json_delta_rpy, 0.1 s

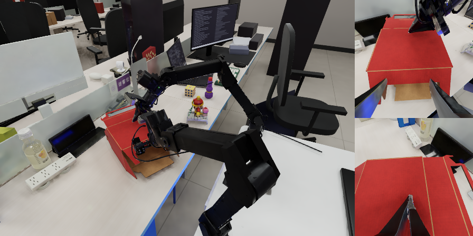R 479 48 143, 34 62 -70, 87 -49 -2, 0. L 341 133 146, 67 -39 -64, -50 -87 0, 87. Camera -26 613 688, 37 -72 -59, -89 -46 0

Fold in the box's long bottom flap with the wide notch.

{"right": {"position": {"x": -1.0, "y": -0.6, "z": -3.8}, "rotation": {"roll": 0.1, "pitch": -0.1, "yaw": 0.0}}, "left": {"position": {"x": -0.5, "y": 0.2, "z": -0.5}, "rotation": {"roll": -0.1, "pitch": 0.3, "yaw": 0.0}, "grip": 1.00}}
